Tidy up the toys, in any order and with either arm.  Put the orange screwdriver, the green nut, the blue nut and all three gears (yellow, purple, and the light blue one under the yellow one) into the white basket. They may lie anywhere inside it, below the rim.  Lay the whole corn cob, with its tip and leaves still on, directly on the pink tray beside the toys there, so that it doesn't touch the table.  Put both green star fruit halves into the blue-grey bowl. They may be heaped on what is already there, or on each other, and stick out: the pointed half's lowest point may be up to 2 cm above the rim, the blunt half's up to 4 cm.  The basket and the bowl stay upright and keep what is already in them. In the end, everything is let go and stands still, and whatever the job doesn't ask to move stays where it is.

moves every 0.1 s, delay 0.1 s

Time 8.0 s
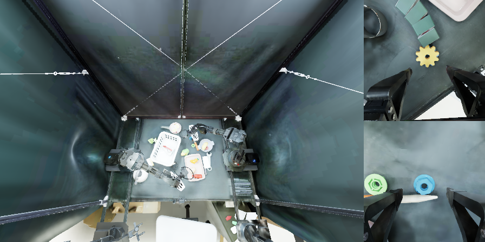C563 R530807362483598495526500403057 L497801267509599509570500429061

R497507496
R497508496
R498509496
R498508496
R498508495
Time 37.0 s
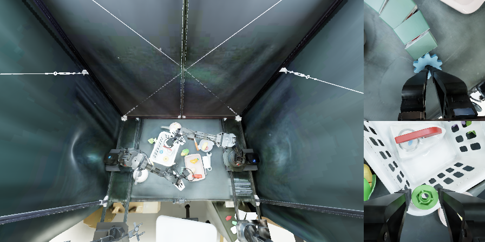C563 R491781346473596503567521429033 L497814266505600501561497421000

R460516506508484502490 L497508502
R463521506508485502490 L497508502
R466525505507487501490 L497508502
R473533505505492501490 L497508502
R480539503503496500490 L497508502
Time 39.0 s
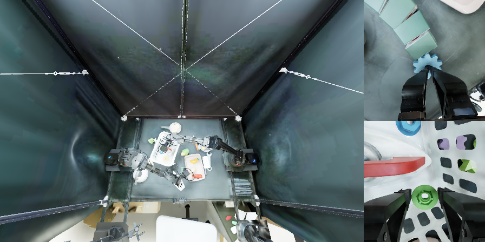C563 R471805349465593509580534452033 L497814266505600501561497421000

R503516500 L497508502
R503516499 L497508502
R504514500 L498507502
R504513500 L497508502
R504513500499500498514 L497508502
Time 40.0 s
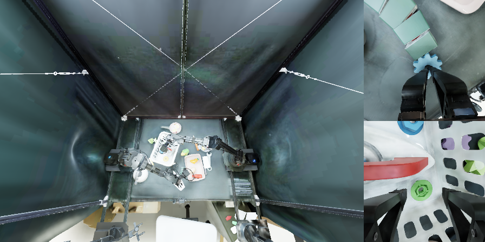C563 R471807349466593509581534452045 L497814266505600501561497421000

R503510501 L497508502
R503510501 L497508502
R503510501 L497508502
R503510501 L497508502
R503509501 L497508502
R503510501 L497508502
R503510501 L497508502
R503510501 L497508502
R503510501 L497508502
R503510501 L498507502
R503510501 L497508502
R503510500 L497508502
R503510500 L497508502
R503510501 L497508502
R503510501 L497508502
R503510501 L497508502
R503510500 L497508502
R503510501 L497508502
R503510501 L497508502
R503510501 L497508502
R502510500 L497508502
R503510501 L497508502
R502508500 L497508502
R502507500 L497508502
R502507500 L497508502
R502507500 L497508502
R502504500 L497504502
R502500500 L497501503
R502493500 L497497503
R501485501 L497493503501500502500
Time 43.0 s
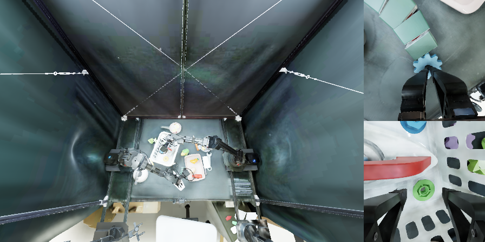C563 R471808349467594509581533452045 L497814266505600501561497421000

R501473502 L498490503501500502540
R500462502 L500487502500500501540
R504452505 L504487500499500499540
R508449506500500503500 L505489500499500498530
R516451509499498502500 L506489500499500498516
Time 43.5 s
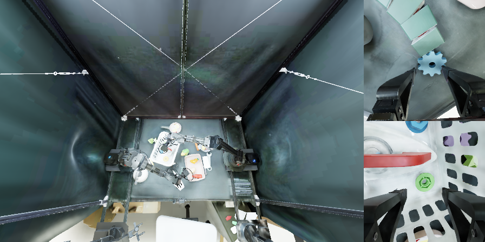C563 R474799348469595508582531452045 L495814267500600503561502421050

R525458511499498499500 L506489500499500498506
R532467514497494494500 L506490499
R535473515494489490500 L506490499
R538480514492486488500 L506490499
R538481515492486489500 L505490499
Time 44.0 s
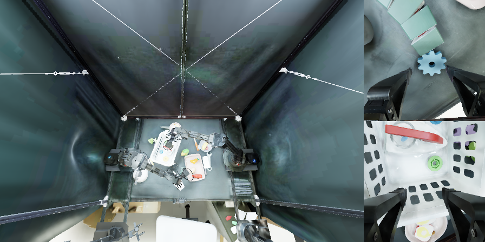C563 R486787350478598500591520463045 L495813267500600503561502421061

R538484514491486491495 L505492500
R537486514491486491495 L506493499
R538490513490485491493 L506494499498500497500
R538492513489485492500 L506496500499500497500
R538496512488485492495 L505497499
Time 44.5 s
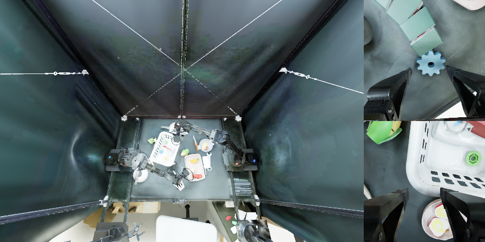C563 R502784355498599483599500486038 L496813267501600503561501421061

R539499511488486492500 L504499500
R539504508487485492500 L503501500
R541509506486485491500 L502503500
R541514503485486491500 L501505501
R540518501484486491500 L501505501
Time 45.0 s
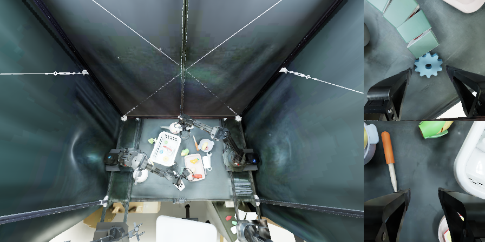C563 R518784359515594468599489513035 L497814267503600502561500420061

R538524498486489492500 L500506501
R536528495488492493500 L500507501
R530530492492496495500 L500506501
R524526492496499497500 L500504501
R518518494 L500503501
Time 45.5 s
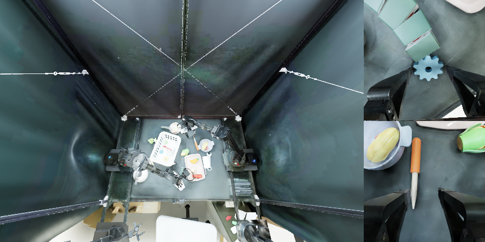C563 R531795357529585456594483529035 L497816267503600502560500420061

R514514495 L500502501
R511512495
R509510496
R508508497 L500501502
R507505497
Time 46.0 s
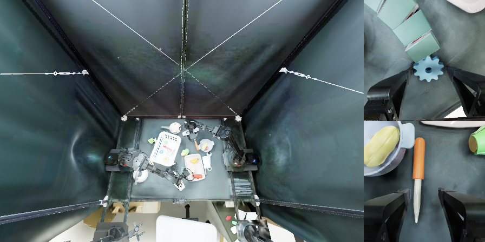C563 R535802354529585456594483529035 L497816267503600502560500420061

R506504497
R505504497
R505504497
R505503497
R504503496
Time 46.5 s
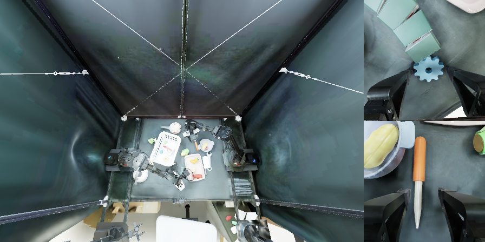C563 R537805353528585456594483528035 L497816267503600502560500420061

R504502497
R504500497
R503500498
R502498498
R503498498
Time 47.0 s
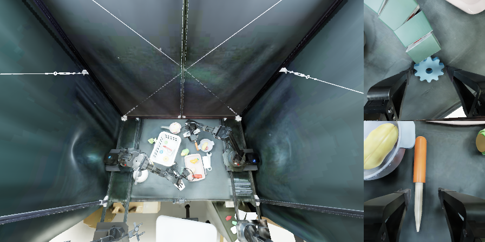C563 R537806353528585456594483528035 L497816267503600502561500420061

R502498498
R502499498
R503498498
R503498498
R503498498
R502498498
R502498498
R502499498
R502499499
R502499499
R501498499
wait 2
R505503498 L499500499499500500460
R509507497499498500500 L500500500499500500460
R510514494 L500500500500500500460
R510519492500498500500 L500500500500500499460
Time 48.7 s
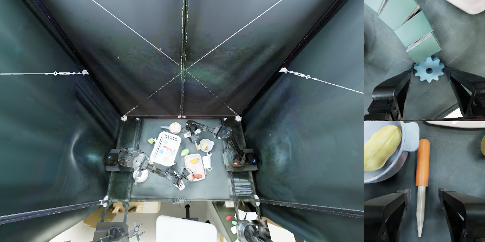C563 R539807351529585456594484530035 L497816267503600502561499421052

R508517492 L499500499500500500460
R507514493
R505510495 L500497500
R504508496 L499496500
R503505498 L500488500
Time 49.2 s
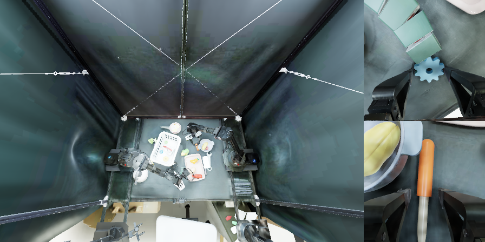C563 R542813349529585456594484531035 L497816267503600502561499421052

R502504498 L500480500
R502504498 L501471500499499498490
R502503498 L504463499498498496490
R502503498 L505459500498496496490
R502503498 L504460502499496496490
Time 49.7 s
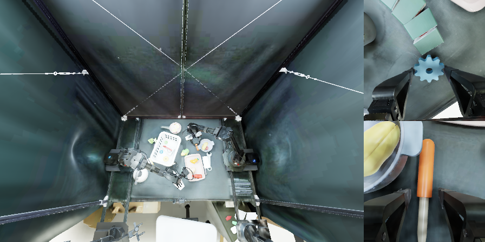C563 R542814349529585457594484531035 L495810268501600502562501422052

R502504498 L502459505499495496490
R501503498 L501456508498494496490
R502503498 L498456513498494496490
R502503498 L496457517499493495490
R502503498499500499466 L492462522499493496490
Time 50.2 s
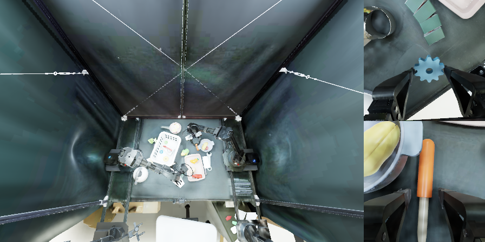C563 R542814349529585457594484531035 L494796271504600502569499428052

R502503498499500499466 L489467526499494497490
R502503498499500499480 L487473530499493497490
R502503498499500499482 L485477533499493497490
R502504498499500499482 L484482534499493497490
R502503498499500499482 L484486534499493497490
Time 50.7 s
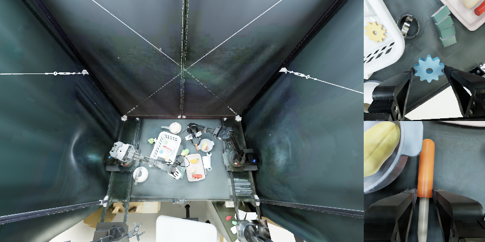C563 R542814349529585457594484531019 L489785284507600502576496436052

R501503498 L483489535499494497490
R501503498 L483491535499494497490
R502503498 L483494535499494497490
R502503499 L483497535499494498490
R501503498 L483503534500495498490
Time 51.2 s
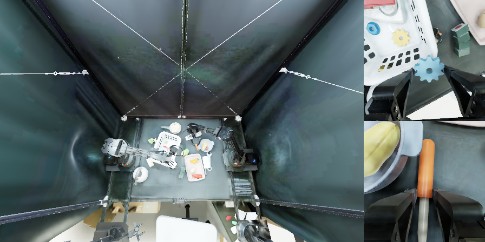C563 R542814349529585457594484531019 L481781299510599501583492445052

R501503498 L483508534499494498490
R502503499 L486518529499494498490
R502503499 L488525525499494498490
R502503499 L492532515499495498490
R502503499 L496535507499495498490
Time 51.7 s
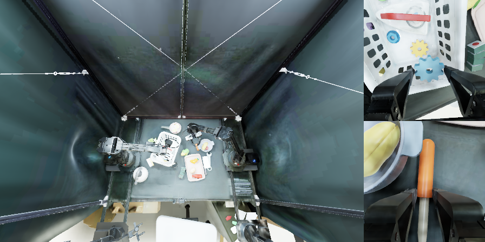C563 R542814349529585457594484531019 L474788312513599501589489455052

R502503499 L499525503500497499490
R502503499 L499525500500497500490
R502503499 L498526500500498500490
R502503499 L499525500500498500490
R502503499 L499523500
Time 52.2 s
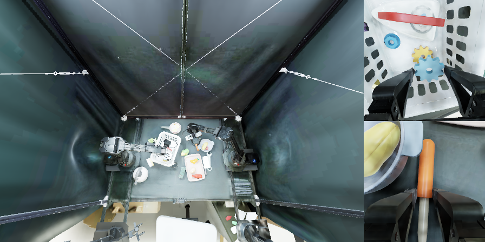C563 R542814348529585457594484531019 L473798314515599502591487460052

R501502499 L499520500
R501502499 L498518500
R501503499 L498512500
R501503499 L498511500500500501490
R501502499 L498511500
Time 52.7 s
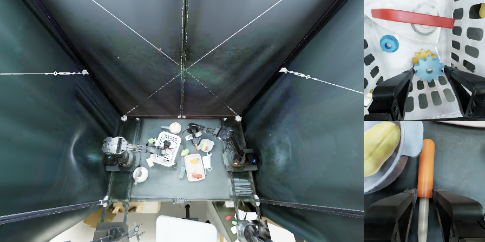C563 R542814348529585457594484531019 L473805314516599502591486461052

R501502499 L499511500
R501502499 L498510500
R501502499 L498508500
R501502499 L498508500
R501502499 L498508500
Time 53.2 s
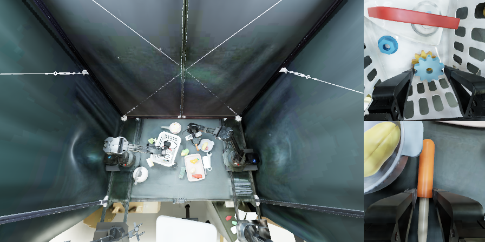C563 R542814348529585457594484531019 L473807314516599502591486461052

R501503500 L498508500
R501502499 L498507500
R501503499 L498505500
R501503499 L498505500
R501503499 L498504500500500501514
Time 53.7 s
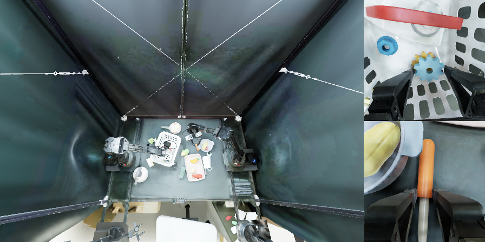C563 R542814348529585457594484531019 L473808314516599502591486461052

R501503499 L498504500500500501510
R501503499 L499504500500500501509
L498504500
R501502500 L498504500
L498504500
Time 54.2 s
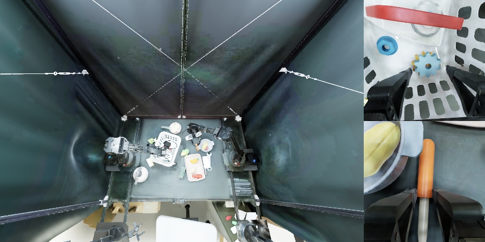C563 R542814348529585456594484531019 L473809314516599502591486462061

L498504500
L498504500
L499503500
L499502500
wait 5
R496499497 L499496500
R491497495 L499492500
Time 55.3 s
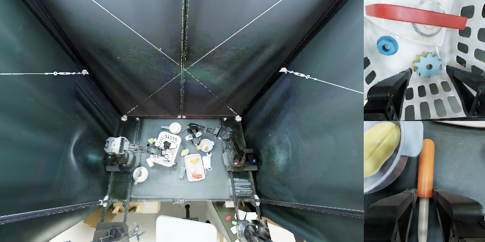C563 R542814348529585456594484531019 L473809314515599502591487462061

R486489492501502499490 L497482500500498500500
R479480490503504500490 L497470501500496499500
R481470494505506501490 L496461502501492499500
R487463500506509502490 L495457504501488499500
R491456505508511504490 L492458507501486499500
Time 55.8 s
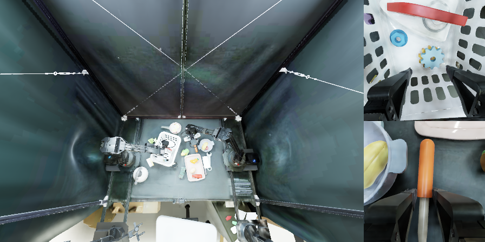C563 R539811344531584456594480527019 L470803314512599503594489467061

R492453506508512504490 L489459510502485498500
R494452505508514504490 L485463515502485498500
R495452504508515503490 L483466518502485499500
R489453503508516504490 L481473522502484499500
R485455500507516504490 L480478524502485499500
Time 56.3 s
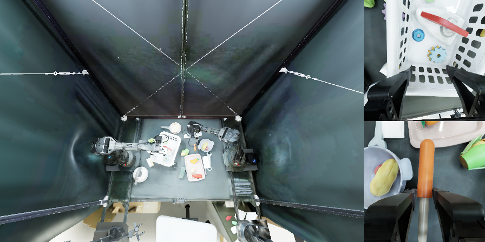C563 R537793344521589460598479505019 L462787319510599508599490492061

R474458497507516505490 L478484527502485498500
R467462494507515505490 L474490527502484499500
R461469490507515505490 L473495529502484499500
R458474488507515505490 L472498529503484500500
R457480488506515505490 L472501530502484500500
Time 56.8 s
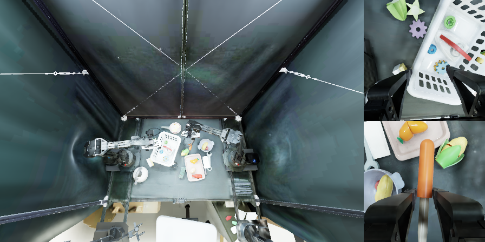C563 R527781341511593464596481478019 L451781331510599513598488516061

R456486488505515505490 L473502530502484500500
R456489488504515506490 L474505530503484499500
R456490488504515506490 L475508530503484499500
R455492488504516506490 L477514529503484499500
R455492488504516506490 L479518529503484498500
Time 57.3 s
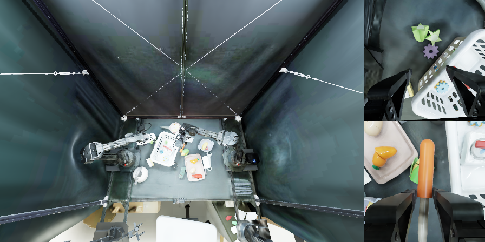C563 R511779334500595469588485455019 L439783344507598519591486540061

R455493487503516507490 L484524525502486498500
R455492488503516507490 L488527522502489499500
R455493489503515507490 L493527515501493500500
R455493489503515507490 L497524510501497500500
R456496489502516507490 L499519505
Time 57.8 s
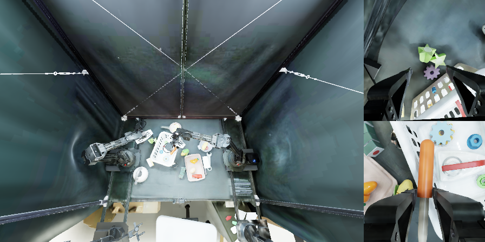C563 R494781328490596473574490434019 L433793353506597524582482555061

R457498488502516508490 L500514503
R458500489502516508490 L499509502
R459503489501516508490 L499505501
R462507490501516509490 L499503500
R464509492501515509490
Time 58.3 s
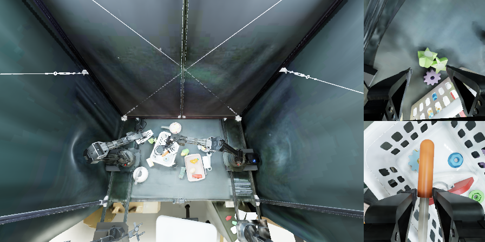C563 R479787322480596478556493417019 L433797354506597524581481555061

R468512494500514509490
R474512496500512508490
R481503499501508508490
R487504500501506506490
R490504500500504505490
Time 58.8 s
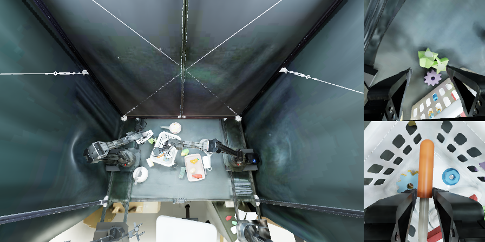C563 R470797319470594482541496409019 L433798354505597524581482555061

R491504500500503504490
R492502500500503503490
R493500499500502503490
R494499500500502503490
R493495500501501504490
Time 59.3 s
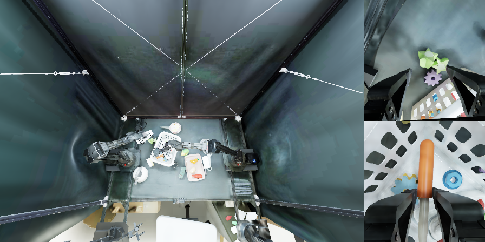C563 R469803319469594483538496408019 L433798354505597524582482555061

R494494501501501504490
R494494500500501504490
R494493500500501503490
R493492500500501503490
R493491500501501504490
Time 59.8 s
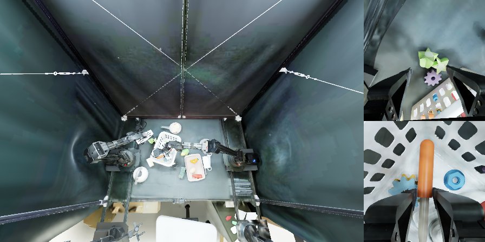C563 R469806319469594483538496407019 L433798354505597524582482555061

R492490500501501504490
R493489501501501504490
R494488501501500504490
R494487502501500504514
R494487501500501504514
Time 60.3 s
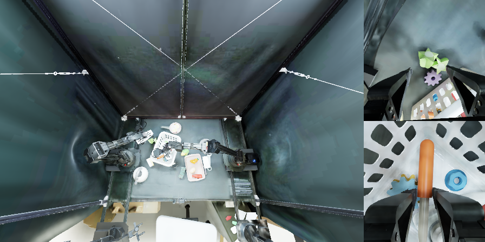C563 R469807318469594483537496407019 L433798354505597524582482555061

R493486502500501504511
R493486501500501504500
R493485502501501504500
R493485502501500504500
R493486502501500504500
R493486502501501504500
R493486502501501504500
R493486502501500504500
R493485502501500504500
R493485502500501504500
R493485502500501504500
R493485502501501504500
R493485502501501504500
R493485502501500504500
R493485502501500504500
R493485502500501504500
R492485502501501504500
R492485502501501504500
R492485502501501504500
R492485502501500504500
R492485501500500504500
R492484502500501505500
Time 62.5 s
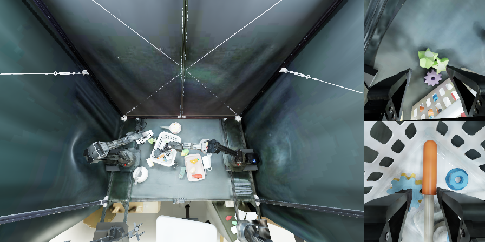C563 R469808318470594483537496407031 L433798354505597524582482555061

R491484502501501505500
R491484502501501505500
R492484502501501505500
R492484502501500504500
R493484502501500504500
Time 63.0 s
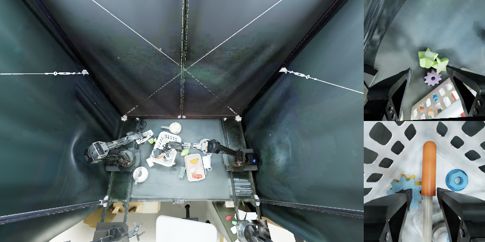C563 R469808318470594483537496407031 L433798354505597524582482555061

R492483502501500504500
R492484502501501505500
R492483502501501505500
R492484502501501505500
R493484502501500504500
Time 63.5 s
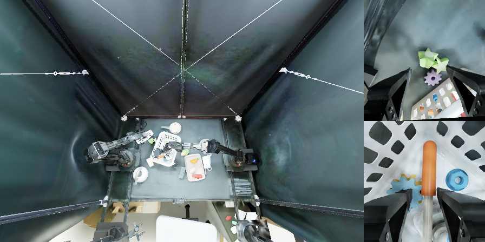C563 R469808318470594483537496407031 L433798354505597524582482555061

R493484502501500504500
R492480502501501504500 L501504502
R492477502501501505500 L503508504499500501500
R492472502501500505500 L502519506
R492467502501501505500 L501526508
R494455503501501506500 L501527508
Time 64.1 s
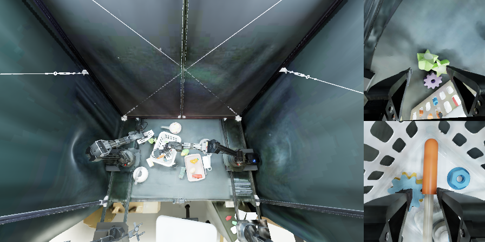C563 R470808318471594483538495407031 L434802355504597523582483555061

R495445505501501507500 L499525506
R500437506501501507500 L499519505501499499500
R506435508501501507500 L499516503
R515441512499499506500 L499511503
R521448513498497506500 L499508502
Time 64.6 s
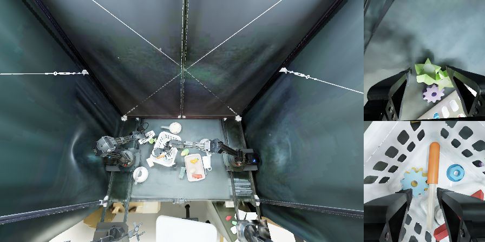C563 R472796318471594483539495408031 L434811358505597524581482555061

R525455517497496506500 L498506501
R528460517496496506500 L498505500
R529465516496495506512 L498503500
R531469516496495506512 L498501499
R532473515495495506515 L498501499
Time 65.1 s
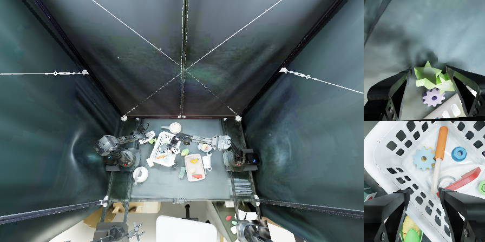C563 R485785322472593474547490412036 L434813359505597524582482555061

R533476515495495506510 L498501499
R534480516495495505514 L498501499
R535482515495495505509 L498501499
R536486515495495506505 L498501499
R536490514495495506500 L498501499
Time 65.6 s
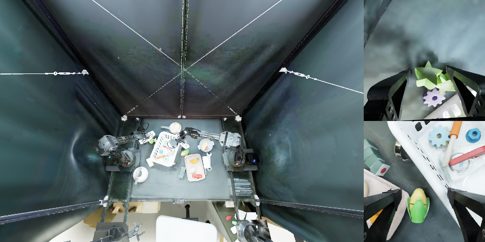C563 R501782327473589463557484420059 L434813358505597524582482555061

R534498514496497505500
R531505513497498504500
R524512512499500503500
R517514510500501503500
R510511508501502503500
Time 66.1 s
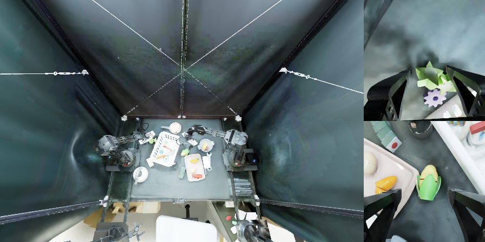C563 R518787331474585455564480426059 L434813358505597524581482555061

R505509507501502503500
R502508507501502503500
R500507507501502503500
R499506507501502502500
R499505506
